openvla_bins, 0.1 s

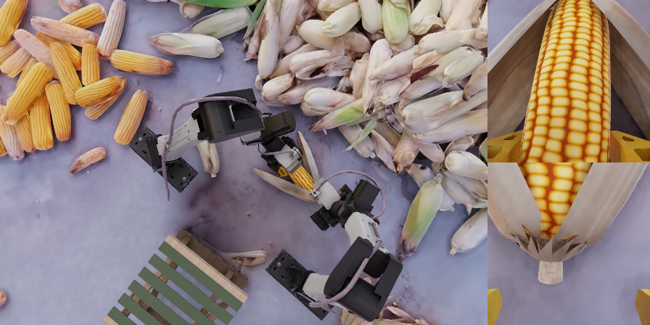R 261 130 1133, -15 -8 99, 74 -67 6, 89. L 151 13 1162, 58 64 50, -73 69 -5, 48. Camera 1186, -1 -10 -99

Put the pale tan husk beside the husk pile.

128 128 128 128 128 128 242 128 128 128 127 129 128 87
